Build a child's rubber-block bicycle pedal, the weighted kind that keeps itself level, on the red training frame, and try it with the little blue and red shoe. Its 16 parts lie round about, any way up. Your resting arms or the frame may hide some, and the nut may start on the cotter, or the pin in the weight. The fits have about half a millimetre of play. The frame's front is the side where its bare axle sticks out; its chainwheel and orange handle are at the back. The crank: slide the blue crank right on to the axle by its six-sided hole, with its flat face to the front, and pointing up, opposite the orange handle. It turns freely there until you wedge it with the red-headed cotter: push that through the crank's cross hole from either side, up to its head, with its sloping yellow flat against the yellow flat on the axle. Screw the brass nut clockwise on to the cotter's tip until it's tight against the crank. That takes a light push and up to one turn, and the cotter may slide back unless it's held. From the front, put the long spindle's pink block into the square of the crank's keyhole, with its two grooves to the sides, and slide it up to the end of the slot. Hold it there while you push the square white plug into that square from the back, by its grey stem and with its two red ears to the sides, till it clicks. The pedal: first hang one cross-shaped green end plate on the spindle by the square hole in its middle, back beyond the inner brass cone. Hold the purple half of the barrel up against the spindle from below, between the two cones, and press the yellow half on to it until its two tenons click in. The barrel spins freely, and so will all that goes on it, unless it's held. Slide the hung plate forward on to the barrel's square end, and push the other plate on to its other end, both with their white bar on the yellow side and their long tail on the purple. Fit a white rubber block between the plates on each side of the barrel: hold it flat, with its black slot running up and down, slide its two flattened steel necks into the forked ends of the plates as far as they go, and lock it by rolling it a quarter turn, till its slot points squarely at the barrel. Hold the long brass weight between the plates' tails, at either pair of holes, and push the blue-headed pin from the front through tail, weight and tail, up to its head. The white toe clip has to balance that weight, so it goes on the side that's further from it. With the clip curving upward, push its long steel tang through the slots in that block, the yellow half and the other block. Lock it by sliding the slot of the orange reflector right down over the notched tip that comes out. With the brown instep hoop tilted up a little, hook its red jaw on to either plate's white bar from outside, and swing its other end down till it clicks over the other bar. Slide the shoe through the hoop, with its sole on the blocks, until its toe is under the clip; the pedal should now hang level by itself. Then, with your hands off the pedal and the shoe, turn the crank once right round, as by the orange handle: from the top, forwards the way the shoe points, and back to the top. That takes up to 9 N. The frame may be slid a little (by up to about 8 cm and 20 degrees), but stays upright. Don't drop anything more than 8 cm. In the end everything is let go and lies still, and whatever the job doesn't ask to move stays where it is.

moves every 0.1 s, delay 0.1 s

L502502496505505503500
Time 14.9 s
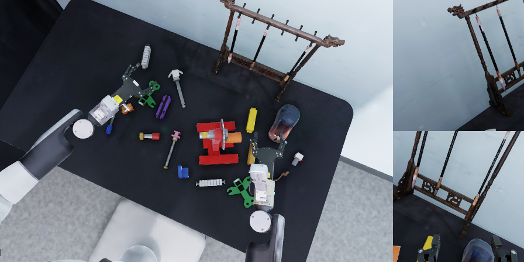C576 R556724302515505599593465487070e530705160 L459722353571503571565537433069e360702250

L504503492510511506500
L505506490514515509500
L505506489517517510500
L505508488519520511500
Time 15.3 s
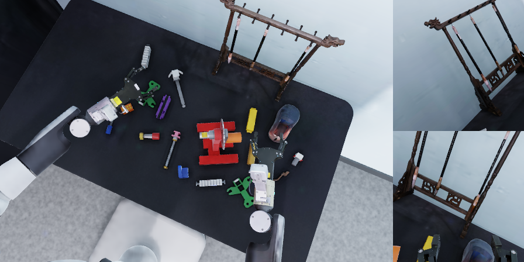C576 R556724302515505599593465487070e530705160 L461723348582499558549553431069e359700253

L505508487520522512500
L504507488521522513500
L504506488521522513500
L504506488520522513500
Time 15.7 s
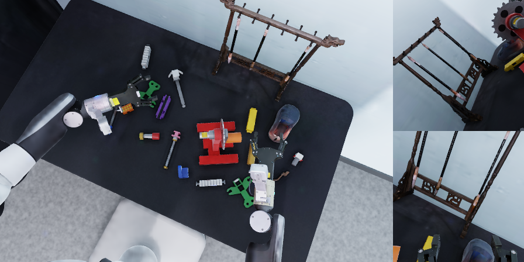C576 R556724302515505599593465487070e530705160 L464727341596502528516578440069e362696261

L505505488520522513500
L506504488520522512500
L505503489520522512500
L505503488519523512500
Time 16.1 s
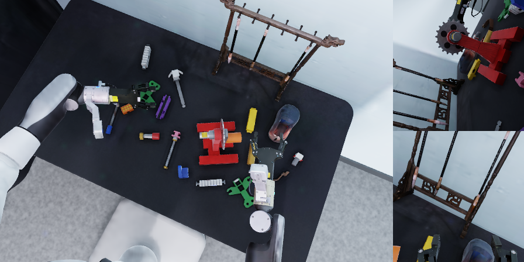C576 R556724302515505599593465487070e530705160 L465731334598518498483592466069e370689271

L506501488519523512500
L500507486522525516477e517457531
L499505489521524515477
L501505488520524514483
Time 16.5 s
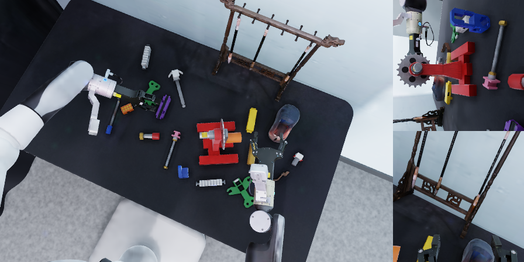C576 R556724302515505599593465487070e530705160 L466734328588539474460592502057e377676282

L505503486519524513500
L505502486519524513500
L504503485519525513500
L504503486519525513500e518469510
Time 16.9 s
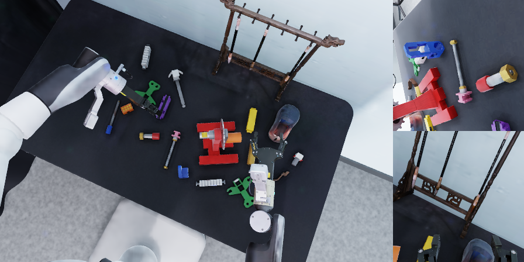C576 R556724302515505599593465487070e530705160 L466737322566564461450576541046e384667287

L504503486518525513500e519469509
L502504487519526514500
L503504485518526512500
L504505485517527512500
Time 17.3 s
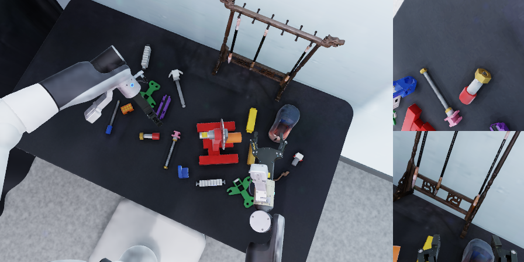C576 R556724302515505599593465487070e530705160 L466740317537585462459552575046e391656290

L504505486517527512500e524475501
L506504486516525511500e525475500
L503504490516523510500
L503504491513520509500
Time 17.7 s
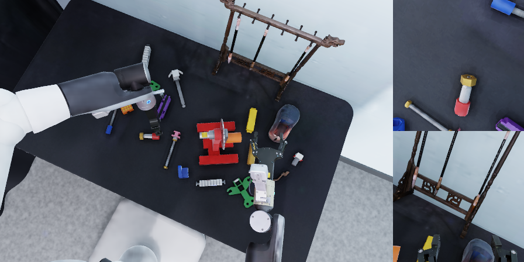C576 R556724302515505599593465487070e530705160 L467742312511596475484526595046e399648290

L503503492510517507500
L503501495505510504500
L501500498502503501500e506493499
hold
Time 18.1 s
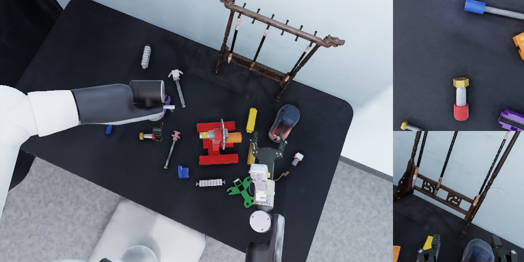C576 R556724302515505599593465487070e530705160 L468744309499599485500515599046e405644289

L500499502
hold
hold
hold
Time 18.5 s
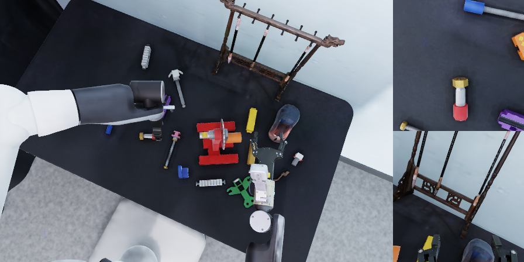C576 R556724302515505599593465487070e530705160 L467744309499599486501514599046e405643289

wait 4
L497505498506501501500
L494511496512501501500
L492516490514501501500
L490518489515501501500e485512502
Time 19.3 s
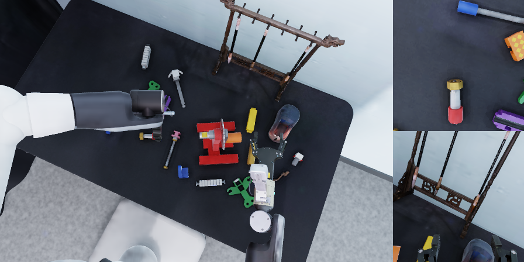C576 R556724302515505599593465487070e530705160 L466746310498600499501501600046e402644290

L494512489508501501500e495501501
L495511495503501501500
L498510501503501500500
L497513498502501500500
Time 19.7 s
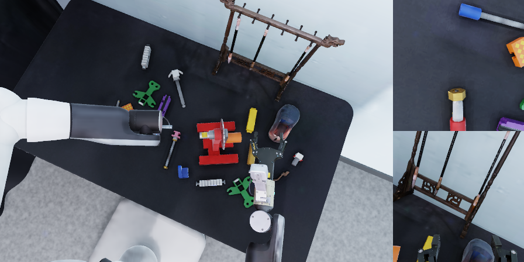C576 R556724302515505599593465487070e530705160 L465751308498599511502489599046e400646290

L497512497501500501500e509493499
L498509498e512488499
L499504504
L499506503
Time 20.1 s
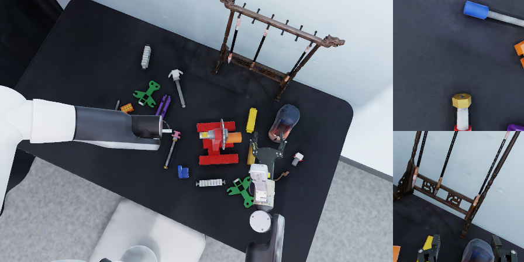C576 R556724302515505599593465487070e530705160 L464755307497599512502488599046e402646290

L499508501
L499509499e508495498
L499506499e507494499
L499500503
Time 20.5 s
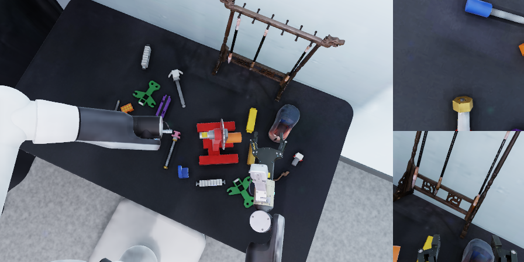C576 R556724302515505599593465487070e530705160 L464757307497599512502488599046e404645289

hold
hold
hold
L499500500501500500460
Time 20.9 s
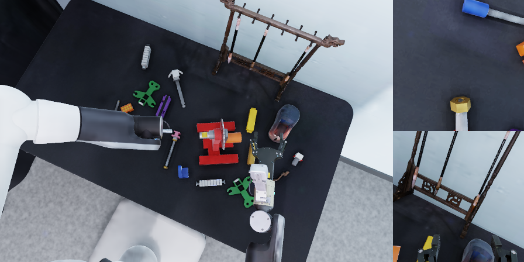C576 R556724302515505599593465487070e530705160 L464757308497599513502487599046e405645289

L500500500501500500460
L500500498500500500465
L500500499500500500476
L500500499500500500476
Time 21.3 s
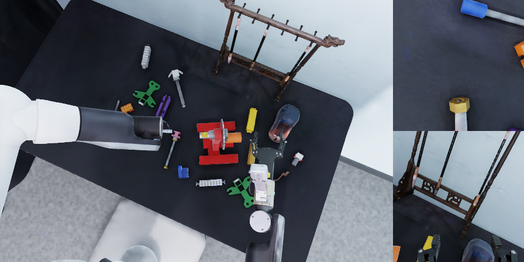C576 R556724302515505599593465487070e530705160 L464757308497599514502486599024e405645289

L500500499500500500476
hold
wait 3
L500494500
L500487500
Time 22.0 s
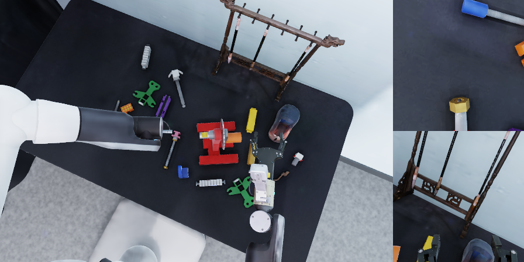C576 R556724302515505599593465487070e530705160 L464757307497599514503487599024e404644289

L502478503498498495490
L503473503496496492490
L503467505493492487490e471476502
L505463504491490483490e464477501
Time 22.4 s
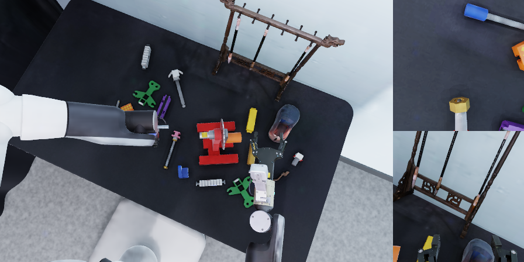C576 R556724302515505599593465487070e530705160 L464749307504600508497492600024e397640290

L502461508489487480490
L504463506486485477490
R491492494502499499500 L504463507485484475490
R483483487504497497500 L504463506485484475490
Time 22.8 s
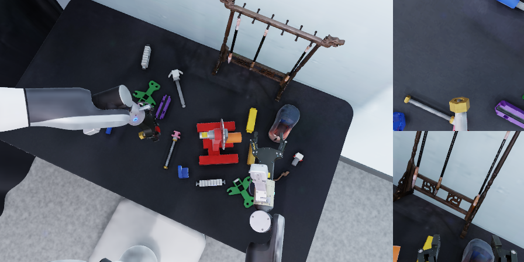C576 R556723302515504599593465487070e530705159 L467734308533594494480514597024e380635290

R473475482505495496500 L504464507485484475490
R468471480506494495500 L503466505485484475490
R461469482507493496500 L502466505484484475490
R459470484506492497500 L502466504484484475490
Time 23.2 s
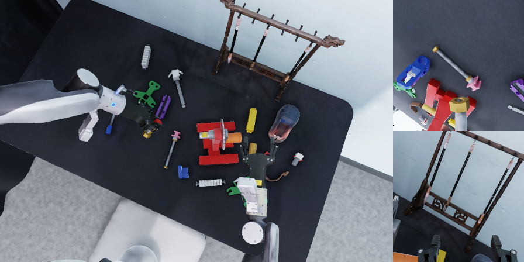C576 R544712296508495600592461491070e531703152 L469719310567573486469544584024e362639286

R457469488505491498500 L503466505485484475490
R457469490505491498500 L503467504484484475490
R453472494504491499470 L502467504484485475490
R451475496504490501470 L502467504485485475490
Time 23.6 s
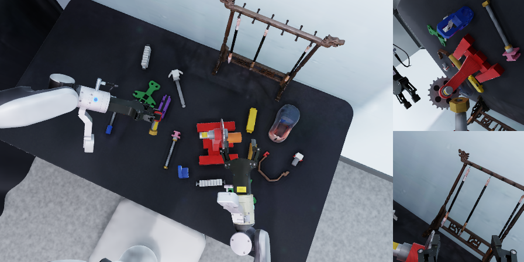C576 R527699291496487599591459498066e531701147 L471704312591541492474572564024e351644280

R449477499503490502479 L502467504485485475490
R448479501503490503494 L502468502484485475490e488517490
R446479504503490504500 L502471502485486477490e492516492
R447482505502490505500 L502473501486487479490
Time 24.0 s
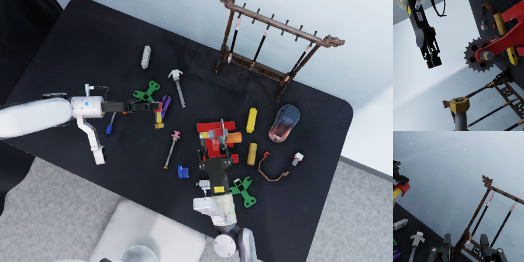C576 R507691291483483597592461509040e529703148 L473689315600505508492591541024e346649276

R447484506501490506500 L502477501489490483490
R448487507501491506500 L502480500491492485490
R455490507501493506500 L502490499495496491490
R462493506501494505500 L502498496498500497490
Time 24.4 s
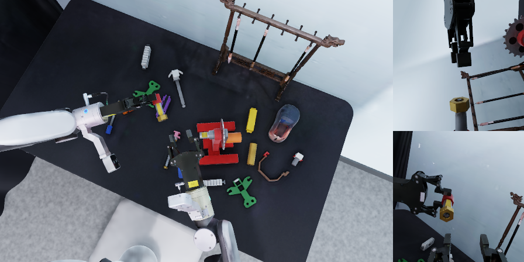C576 R487686294472480594593468521040e525707154 L473680316596485523509596527024e345653275

R479497504500497502500
R493499502
hold
hold
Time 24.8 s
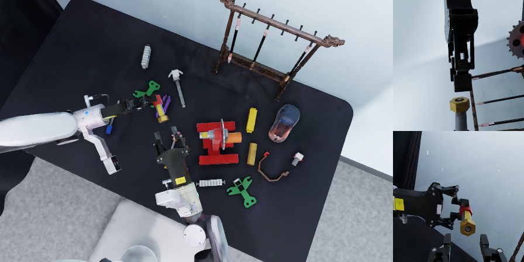C576 R479685295470480593593471524040e522709158 L473680316596484524510596526024e345653276

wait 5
R500500500502501495500
R500500501504502489500
R501500502505503485500
R501501502505503484500
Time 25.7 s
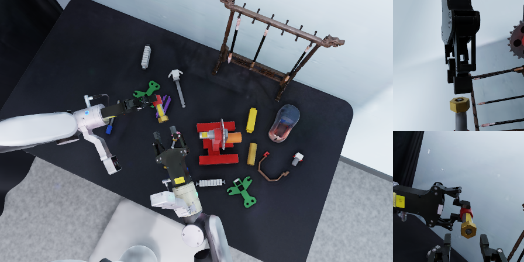C576 R479684295469479593589460521040e523709159 L473680315596483523510596526024e345653276

R501501502505503484500
R502501503505504483500
R502501503505504483500
R501501502505503483500
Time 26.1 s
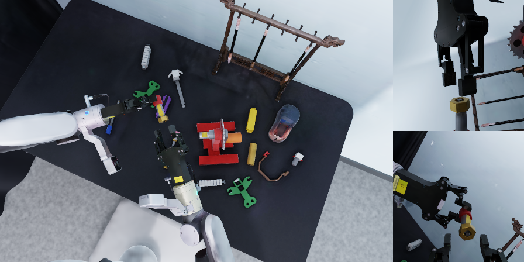C576 R479684296469479593578438513040e526707160 L473680315596483523510596526024e345653276

R501501502505503483500
R502501503506504483500
R502501503506504483500
R501502503505504484500
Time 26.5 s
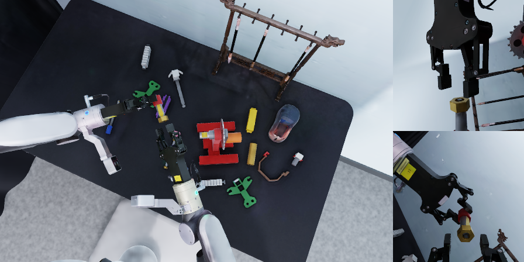C576 R479684297468479592560420503040e529705162 L473680315596483523510596526024e345653276

R501501502505503484500
R501501502505503483500
R502501503505504483500
R501501503505504484500
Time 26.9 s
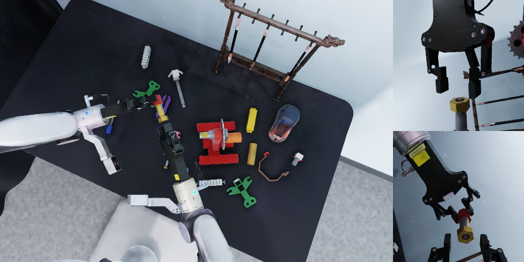C576 R479684298468480592539408494040e532703164 L473680315596483523510596526023e345653276

R500500507503502490500
R499500509501501495500
R498499509
R498499508501500498500
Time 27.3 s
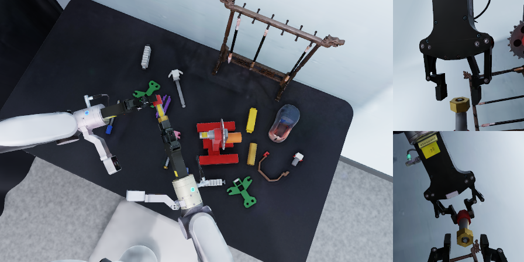C576 R478683300468481593527404489040e533703166 L473680315596483523510596526023e345653276

R499500506
R499500505
R498500506
R498500507
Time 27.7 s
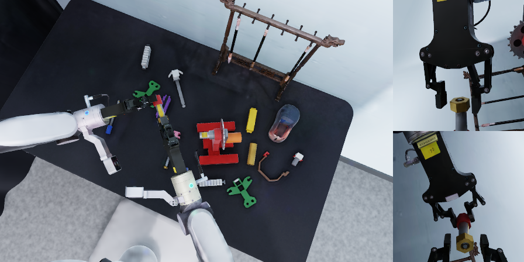C576 R477683302467480592526404488040e532703169 L473680315596483523510596526023e345653276

R500501504
R501501502
R501502501
R501502501
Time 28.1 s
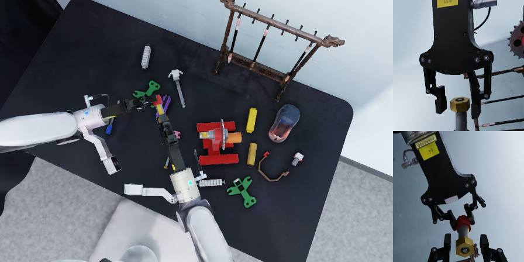C576 R477682304467480592526404488040e532703170 L473680315596483523510596526023e345653276

R501502501
R501502501
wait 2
R500500500500500500460
R500500500500500500460
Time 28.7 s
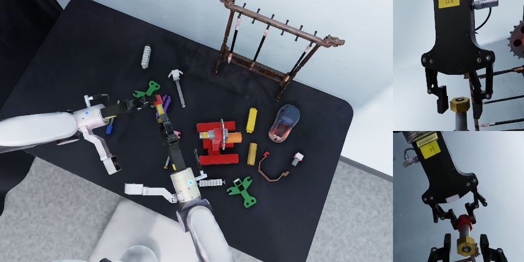C576 R477683304467480592526404489034e532703170 L473680315596483523510596526023e345653276

R500500500500500500473
R500500500500500500477
R500500500500500500477
R500500500500500500477
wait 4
L500500500500500500526
L500500500500500500526
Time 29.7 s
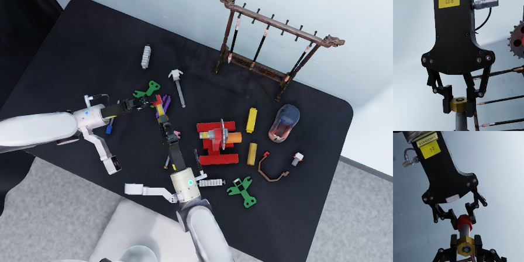C576 R477683304467480592526404489023e532703170 L473680315596483523510596526024e345653276

L500500500500500500522
L500500500500500500506
hold
hold
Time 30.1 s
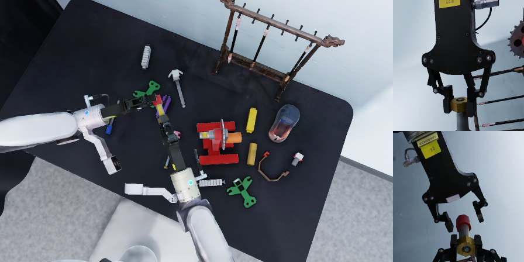C576 R477683304467480592525404489023e532703170 L473680315596483523510596526047e345653276

hold
R500500500498499506490
R500500500496498511490
R501500500493496519490
R501500499491495524490
R501500500490495527490
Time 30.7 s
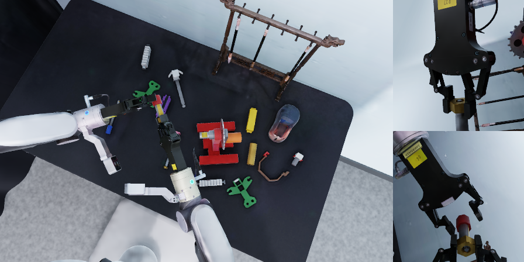C576 R477682304467481592545411497023e529705170 L473680315596483523510596526047e345653276

R500500499489495528490
R500499499490495529490
R501499499490494529490
R501500500490494529490
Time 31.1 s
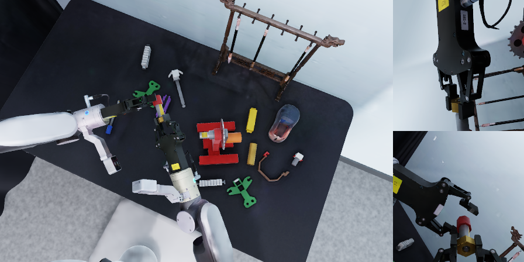C576 R477682304467481593577437514023e524708168 L473680315596483523510596526047e345653276

R502501500490495528490
R501501500489494528490
R501501500489494529490
R501500500490495529490
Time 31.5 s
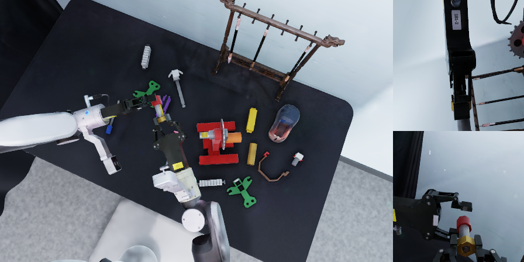C576 R477682304467481592593477529023e518712167 L473680315596483523510596526047e345653276

R501501500489495529490
R501501500489494528490
R501499499490494528490
R501499499490495529490
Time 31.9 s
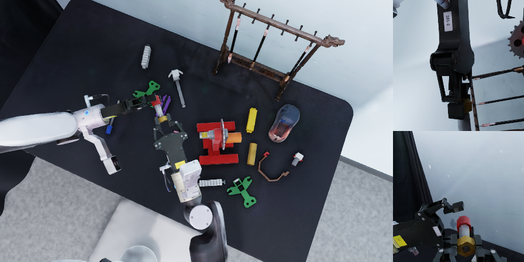C576 R477683304467482593590522537023e510714166 L473680315596483523510596526047e345653276

R501499499490495529490
R500499499490495529490
R501500500490495529490
R501500500490494529490
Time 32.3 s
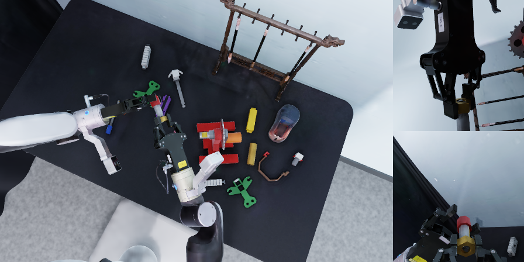C576 R477682304467482592569562537023e502717166 L473680315596483523510596526047e345653276

R502501500490494529490e487502501
R502501500489495528490e491501500
R501502500489494527490
R501500500490494528490
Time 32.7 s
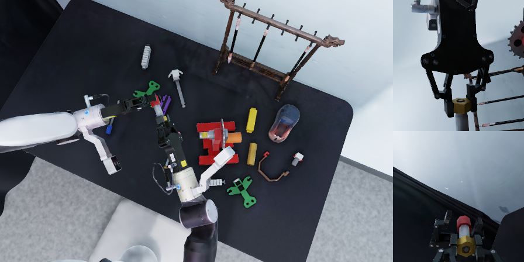C576 R477683304466482592534589530023e496717167 L473680315596483523510596526047e345653276

R501501500490495529490
R501501500492496522490e504500498
R501501500495498514490e519499497
R500503500497498504490
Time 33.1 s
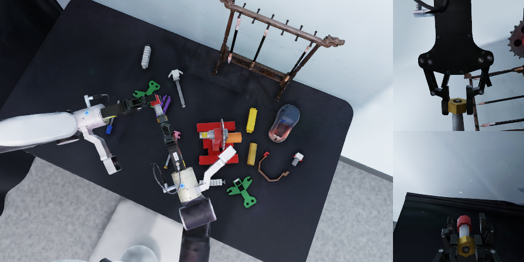C576 R478682304467480592498598520023e491718167 L473680315596483523510596526047e345653276

R498502499
hold
hold
hold
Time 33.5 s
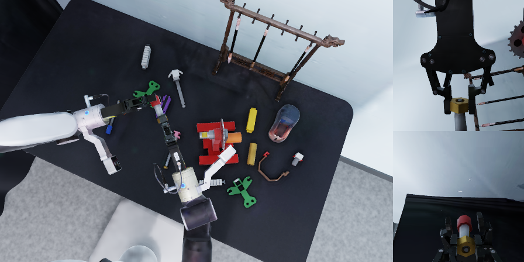C576 R478683304466481592496598518023e494718167 L473680315596483523510596526047e345654276

L500500500500497497500
L500500500500495493500
L500502498499495492500
L500503499499495492500
L499503500500497495460
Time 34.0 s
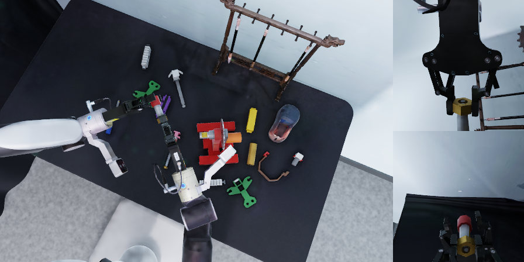C576 R478683304466481592496598518023e494718167 L473679315592474530518595527047e347656276

L500504499500499499460
L499501501500499500463
L500500501500500500477
L500501501500500500477
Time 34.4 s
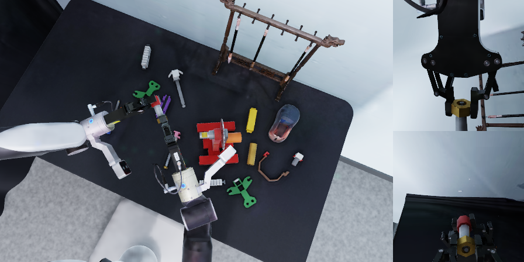C576 R478683304466481592496598518023e494718166 L473680315591471531520594527023e348658277

L500501501500500500477
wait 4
R500499500505503488490
R500499499509506476490
R500499498511507471490
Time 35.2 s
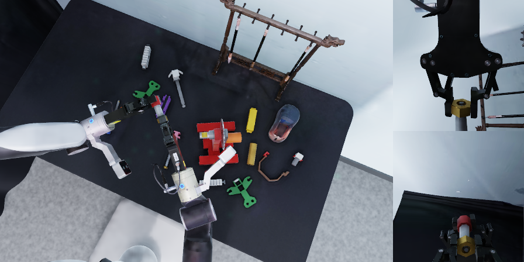C576 R478683304467481592508597523023e496717166 L473680315591471531520594527023e348658277

R500498499511506471490e530495498
R499498499511506471490e529494500
R499498499511506470490
R499498499511506471490
